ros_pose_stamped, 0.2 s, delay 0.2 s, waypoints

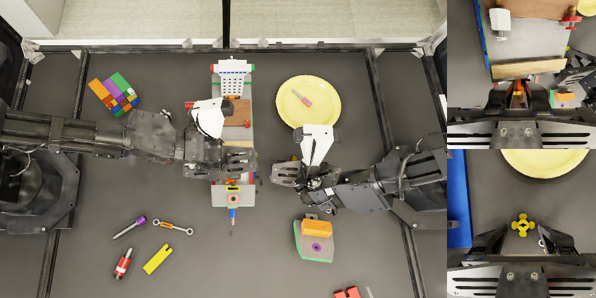R 56 -172 15, 49 -2 -87, -6 -100 -1, 62. L 24 -9 83, 5 -32 -94, 1 -95 33, 13. Camera -119 9 684, 32 0 -95, -1 -100 -1
right_pose: {position: {x: 0.0558, y: -0.1718, z: 0.0145}, orientation: {x: 0.967, y: -0.031, z: 0.254, w: 0.004}}
right_gripper: {position: 0.0622}
left_pose: {position: {x: 0.0237, y: -0.0088, z: 0.0834}, orientation: {x: 0.986, y: 0.007, z: 0.025, w: 0.165}}
left_gripper: {position: 0.0130}

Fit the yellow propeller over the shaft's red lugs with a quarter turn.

right_pose: {position: {x: 0.0567, y: -0.1713, z: 0.0150}, orientation: {x: 0.967, y: -0.032, z: 0.253, w: 0.011}}
right_gripper: {position: 0.0204}
left_pose: {position: {x: 0.0242, y: -0.0085, z: 0.0833}, orientation: {x: 0.986, y: 0.008, z: 0.026, w: 0.164}}
left_gripper: {position: 0.0000}
